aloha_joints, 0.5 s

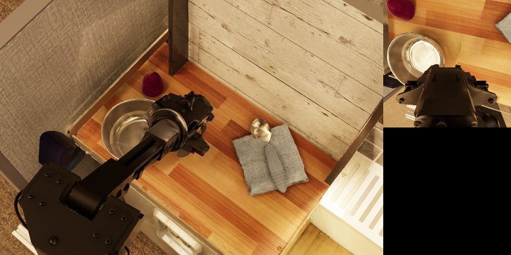R joints 9 7 32 19 53 -14, 270 75 65, -2 22 -98, 19 -96 -22, 25. Camera 29 -156 843, 33 26 -91, 63 -78 0
[0.163, 0.128, 0.564, 0.333, 0.920, -0.238, 0.52]

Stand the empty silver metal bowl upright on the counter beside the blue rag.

[0.194, 0.195, 0.596, 0.363, 0.818, -0.247, 0.00]
